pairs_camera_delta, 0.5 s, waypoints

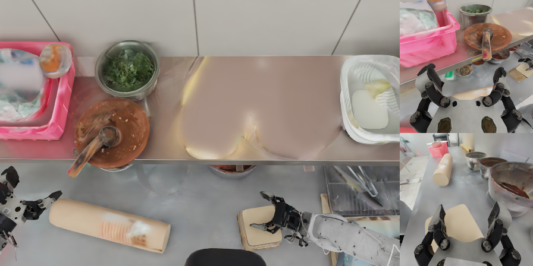R 181 248 1156, -92 -23 32, 33 -88 33, 104. L -396 114 869, 42 -73 55, 91 37 -19, 120. Camera 1324, -5 -38 -92

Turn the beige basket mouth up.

R: position x=+19 y=+5 z=-12 rotation rx=-2.8 ry=+13.8 rz=-16.4 grip=+9
